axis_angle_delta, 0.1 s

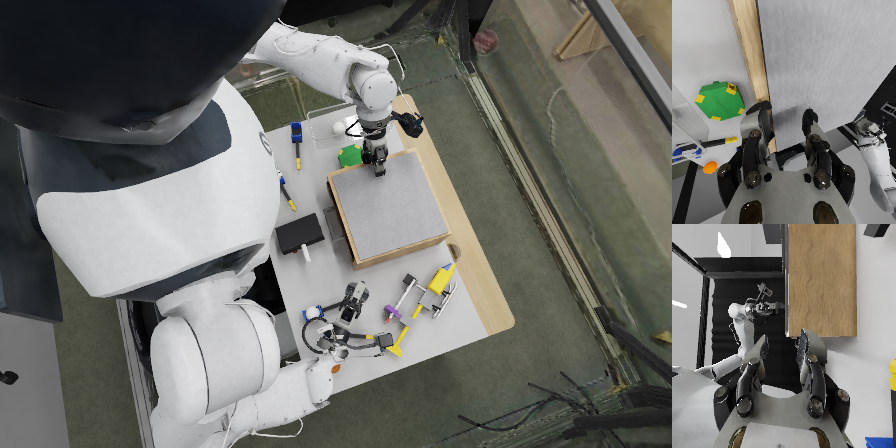R 234 -184 139, 71 70 0, 0 0 -100, 41. L 378 98 152, -1 -40 -92, -1 -92 40, 42. Camera 145 -257 1072, 8 25 -96, 95 -32 0

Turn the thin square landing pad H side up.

right rotation: 0.03 -0.90 0.43 0.1; gripper: 4.0
left position: 0.0 -1.8 0.1; rotation: -0.44 -0.28 -0.85 0.4; gripper: 4.0
